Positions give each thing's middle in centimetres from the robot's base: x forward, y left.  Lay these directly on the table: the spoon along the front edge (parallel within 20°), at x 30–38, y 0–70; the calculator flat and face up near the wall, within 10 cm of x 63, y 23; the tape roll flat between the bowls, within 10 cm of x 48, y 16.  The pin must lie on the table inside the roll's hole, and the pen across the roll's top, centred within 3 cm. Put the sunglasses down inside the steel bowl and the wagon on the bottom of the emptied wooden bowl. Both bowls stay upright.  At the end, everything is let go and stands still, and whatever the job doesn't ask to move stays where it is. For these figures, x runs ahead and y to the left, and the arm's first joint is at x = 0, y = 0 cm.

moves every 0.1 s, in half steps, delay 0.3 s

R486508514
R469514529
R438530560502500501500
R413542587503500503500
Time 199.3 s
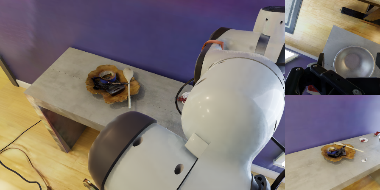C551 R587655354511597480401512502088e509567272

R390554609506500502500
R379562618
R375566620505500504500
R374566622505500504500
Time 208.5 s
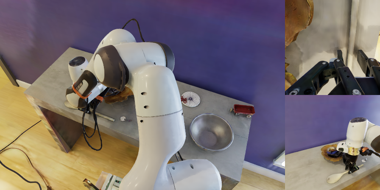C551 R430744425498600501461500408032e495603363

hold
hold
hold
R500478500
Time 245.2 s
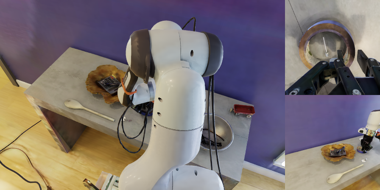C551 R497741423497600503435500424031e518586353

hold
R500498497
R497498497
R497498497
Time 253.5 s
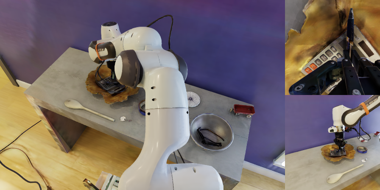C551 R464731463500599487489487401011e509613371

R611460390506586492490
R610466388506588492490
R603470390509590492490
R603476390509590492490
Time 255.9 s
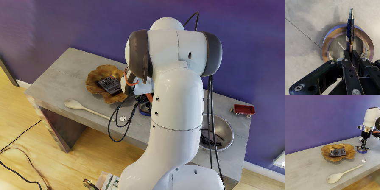C551 R505737429500600500406500467019e517586353

hold
hold
hold
R498482499499502502500
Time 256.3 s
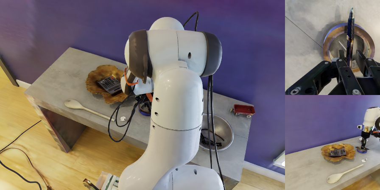C551 R505737429500600500406500467026e517586353

R498464499
R477448509502520510500
R456434516503534518500
R438434522505550525500
R431440524506560531500
R433452525507568532500
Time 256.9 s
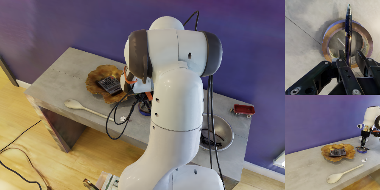C551 R501732432495600503403496478026e517584351

R436462528509570533500
R440470526509572533505
R441476524509572533505
R441480524509572533506
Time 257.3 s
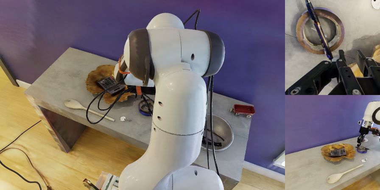C551 R491726437482598509402481506026e517583349

R440486526509572533500
R435494529509572533500
R431500534509572533500
R435516535509564530500
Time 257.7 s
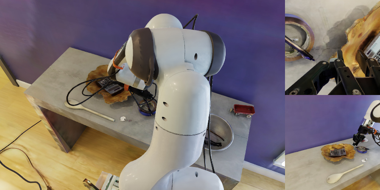C551 R481722442471593523415464539033e518583350

R441530537506556528500
R463528532505538519500
R484520529503522513500
R498508524502512507500
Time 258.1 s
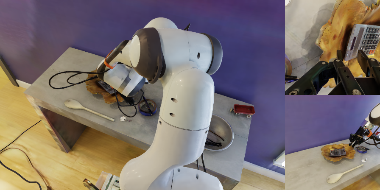C551 R469724445468587538440450563033e520588355

R503496521503508505500
R503488515502504504500
R501488511
R499492507
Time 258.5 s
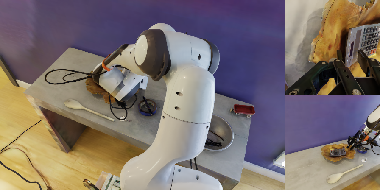C551 R468727447468586540446449567033e522593359

R499496504
R498498499
hold
hold
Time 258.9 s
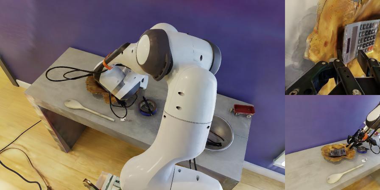C551 R468725449467585541448447567033e522593360

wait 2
R494520508
R487538515
R486538517
R484542523
R484540529
R486538530505498497500
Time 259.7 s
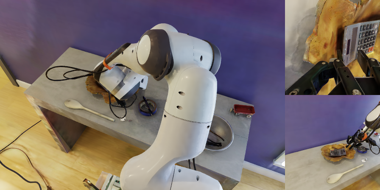C551 R467728449466585541449447568033e522595361

R489534530505498497500
R492526525507496495500
R494522523505496494500
R494518523505496494500
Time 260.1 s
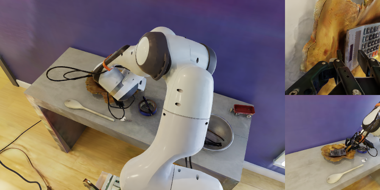C551 R465733451466585540450447569033e522599364

R492518525505496494500
R491518524505496494500
R492518522505496494500
R495514519504496495500
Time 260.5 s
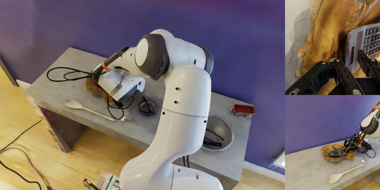C551 R464735453466585540450447569033e521603366

R496510515504496495500
R500506513504496495500
R501504511504496495500
R501504508504496495500
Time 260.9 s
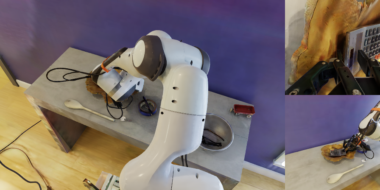C551 R463737454466585541450447568033e519604367

R501504508504496495500
R501504506504496495500
R501504506
hold
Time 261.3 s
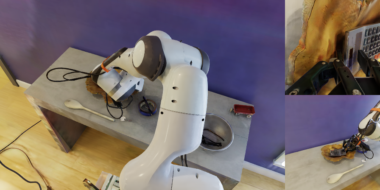C551 R463737455466585541449447568033e519605368

hold
hold
hold
hold
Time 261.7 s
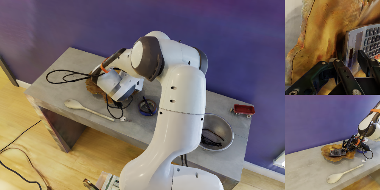C551 R463738456467585542448447567033e518605368

hold
R501500498500500500467
R501498498500500500467
R500498497500500500470
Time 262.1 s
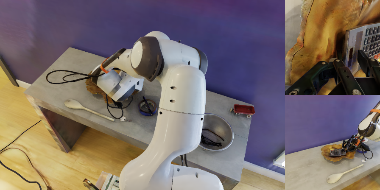C551 R463738456467585542448447567033e518605368

R498504493497498500474
R499504492497498500474
R499504492497498500475
R499504492
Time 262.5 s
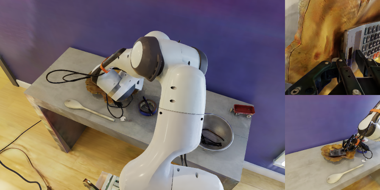C551 R463737457467584543448446566025e518605368

R499504492
R499504492
R499504492
R499504492
R499504492
R498504493
R498502493
R498502493
R498502493
R499502494
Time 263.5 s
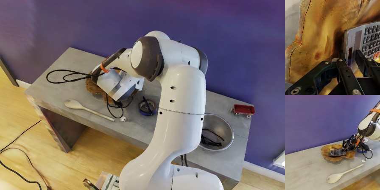C551 R463737456467585542448447566025e518605368

R499502494
R499502494
R499502494
R499502494
R499502494
R499502494
R501484496
R503466497
R503446500
R506428502
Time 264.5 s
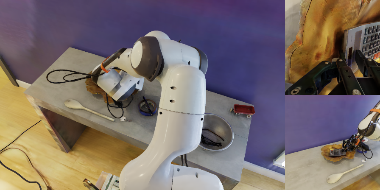C551 R463737456466585541447447566025e518604367

R505414509
R504406511503504500478
R504404514503506500480
R503404515503508500483
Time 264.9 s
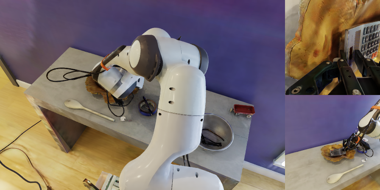C551 R463732456466585539446448566020e517600365

R517406514504510501485
R530404511504512501487
R576410508508512506489
R620414505511514509490
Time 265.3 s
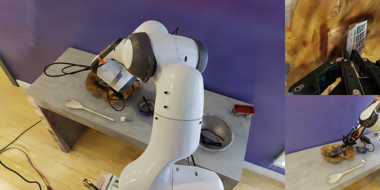C551 R463722458466585539444448565011e515593359

R657426505517512511491
R643440509516510508491
R653446512521510509491
R604456515518510507491
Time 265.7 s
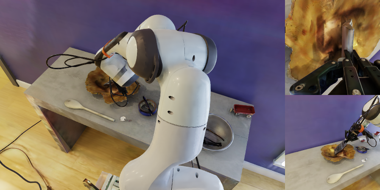C551 R477713457463583542449444565008e525587353

R618460517521512509491
R646464521525514510491
R670474523527514512491
R689484526528514513491
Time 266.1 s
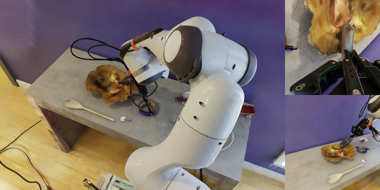C551 R493710455460579546451439563008e543588348

R659502530525512510491
R618516532521512509491
R563506536516510506491
R530488543513508503491
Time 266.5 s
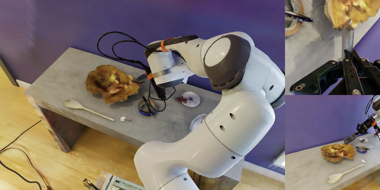C551 R517712453457573553457432559008e563594341

R519470549511510499491
R523460550511510496491
R529458547511512493491
R533462545511512493491
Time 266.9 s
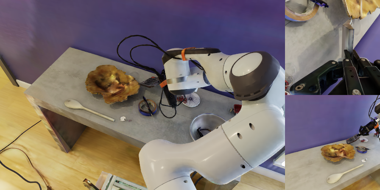C551 R521718452453570554460428557008e573602337

R529468537508510496491
R521482522504508498491
R512492510
R504500501
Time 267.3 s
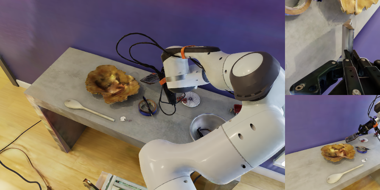C551 R523713457457568559459427555008e574603338

hold
R498502496
R498502496
R498500496
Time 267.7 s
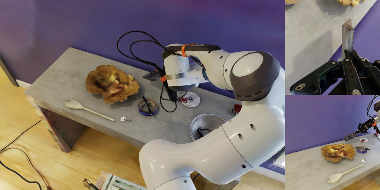C551 R525713458458568560461427556008e574603338

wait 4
R501500496
R501518496
R501534496
R500558497
R500578497
R503586497
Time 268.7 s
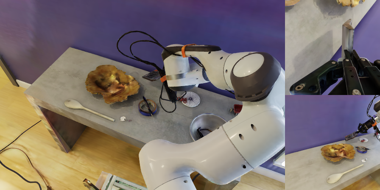C551 R525713458458568560461427556008e575605338

R503588500
R508578499
R513568500
R516562500
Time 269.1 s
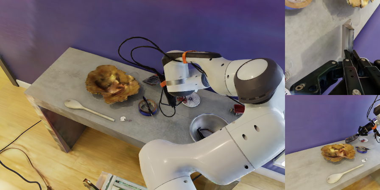C551 R525723455458569559462427557008e578611339

R517560496
R517556496
R515560491
R514560493501496496491
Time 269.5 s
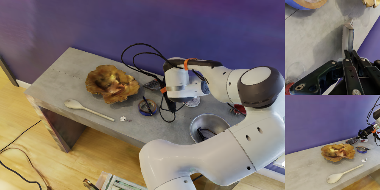C551 R526729454457568560463427557008e581619339

R512558492499496494491
R511554493499496494491
R508552494499496494490
R507548495499496494490
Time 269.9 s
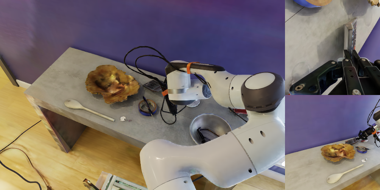C551 R527732454457567561464426556009e584623338

R507546495499496494490
R507542495498496493522
R507542495498496493522
R505540497498496493522
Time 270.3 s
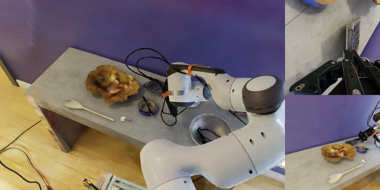C551 R528734453457566561464425556010e585625338

R503532500499496494513
R501524506501496493500
R501522506501496493500
R501518506501496496500
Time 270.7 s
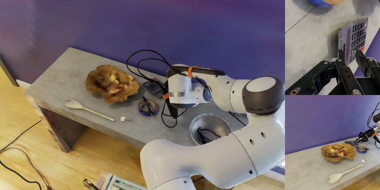C551 R528737452457567560464426557032e585626338

R499514504
R500508503
hold
hold
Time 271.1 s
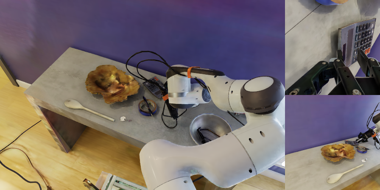C551 R528739453458568560461427556032e584627339

hold
R500498497
R500496497
R500496497
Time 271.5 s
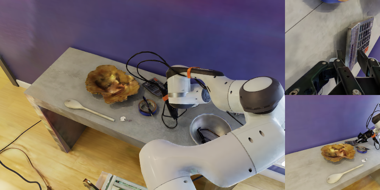C551 R528740453458568560461427555032e584628339

R500496497
R500496497
R500496497
R500496497
R510482485
R520470472
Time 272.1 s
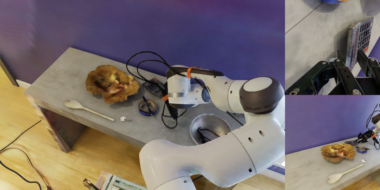C551 R529740453458568560461427556032e585627339

R531448466498500499500
R536432460496500499500
R564426454488506495500
R589428449481510495500
R622438443471518492500
R646446436462526490500
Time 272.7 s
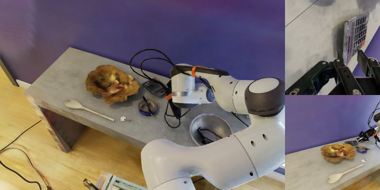C551 R534733451458567561463426556032e584621334

R657456432455532486510
R658460433450534485510
R651460445451536483517
R643458455453538485509
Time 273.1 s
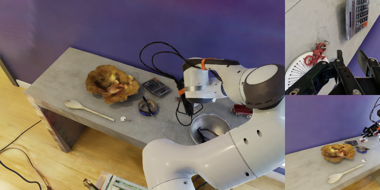C551 R554727444465576556467435568034e576603332

R635464458455538486516
R632478453453538488508
R634494447455538489516
R638506445454538490509
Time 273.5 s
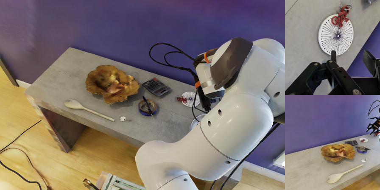C551 R579721437481590540477456587056e558587336

R647514444454538490512
R655520444454538490500
R662530447456538490500
R668542449458536491500
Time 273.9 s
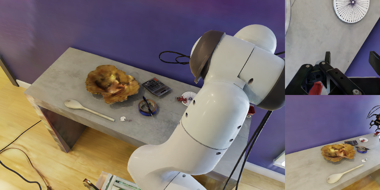C551 R597718431491596525489474596069e552585339

R645562459465528492500
R622574468471522494500
R576570480480514496500
R543558489484510497500
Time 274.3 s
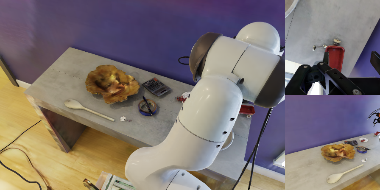C551 R619717424498600509504491599074e553589343

R520544491487506497500
R512532489488504498500
R510528485488504498500
R510528482490504500500
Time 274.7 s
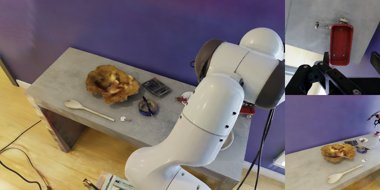C551 R628722423499600505509495600074e557595347

R510526485491504498500
R508522491496502499500
R504512495
hold
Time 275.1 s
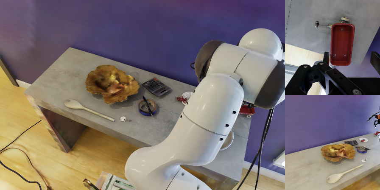C551 R629724422500600501510499600074e558597348

hold
R499494502
R498496499
R497496497
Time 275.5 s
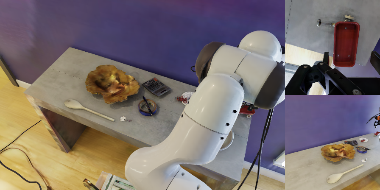C551 R629726421500600500510500599074e558598349

R497496497
R497498497
R497498497
R497498497
R497498497
R494516498500504500500
R491536495500508500500
R491554495500508500500
R493568499500508500500
R496570505
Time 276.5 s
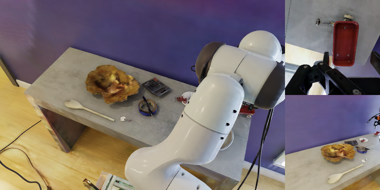C551 R629726421500600500511500599074e559599349

R498568509
R501550511
R503536515
R504522517
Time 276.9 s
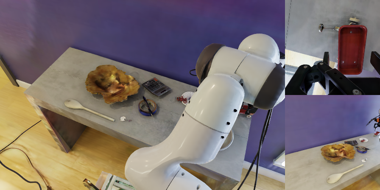C551 R628735419499600498513502599074e560601351

R506514518
R505512519
R505512519
R504514517
